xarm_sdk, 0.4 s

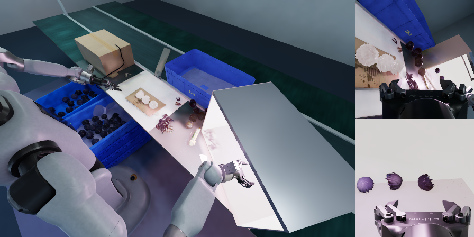R 548 -676 109, 64 -58 -50, -67 -74 -1, 90. L 451 281 196, 48 -83 -27, -26 -43 86, 79. Camera 139 -503 872, 45 37 -81, 65 -76 1
right.set_servo_cartesian([547.6, -675.7, 108.9, -179.3, -60.1, -42.9])
right.set_gripper_position(754)
left.set_servo_cartesian([451.0, 280.9, 196.0, 107.5, -25.2, 22.6])
left.set_gripper_position(663)

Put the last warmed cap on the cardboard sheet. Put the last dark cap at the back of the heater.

right.set_servo_cartesian([476.6, -574.6, 130.3, -179.3, -59.9, -41.9])
right.set_gripper_position(756)
left.set_servo_cartesian([451.0, 280.8, 196.2, 107.5, -25.2, 22.6])
left.set_gripper_position(666)
